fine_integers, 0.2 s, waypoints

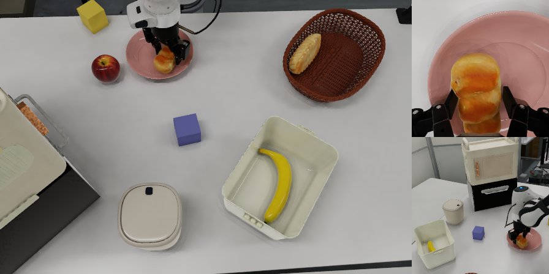R 423 -19 26, -1 0 -100, -50 -87 0, 67. Camera 1068 88 858, -42 1 -91, -2 100 2
42308,-1929,2641,30314,-8126,-83,6720

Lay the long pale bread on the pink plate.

42335,-1994,3701,30316,-8060,-12,6675
